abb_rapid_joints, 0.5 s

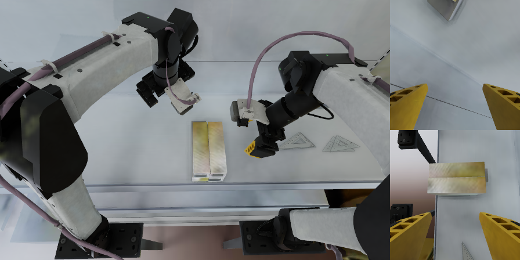R joints 0 82 63 -72 -31 -90, 229 -146 146, -3 52 -85, 100 1 -2, 81. L joints -30 107 95 -63 -14 112, 376 65 158, 35 9 -93, -61 77 -16, 94. Camera -28 -2 620, 50 -2 -87, -2 -100 1
T_ROB_R: MoveAbsJ [0.4,82.0,62.9,-72.3,-31.1,-89.9], vmax, fine, tool0;
T_ROB_R: g_MoveTo 80.8;
T_ROB_L: MoveAbsJ [-30.3,106.8,94.9,-63.0,-14.0,112.1], vmax, fine, tool0;
T_ROB_L: g_MoveTo 93.5;

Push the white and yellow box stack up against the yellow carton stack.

T_ROB_R: MoveAbsJ [-0.7,81.4,63.9,-72.7,-31.4,-90.5], vmax, fine, tool0;
T_ROB_R: g_MoveTo 81.0;
T_ROB_L: g_MoveTo 94.0;
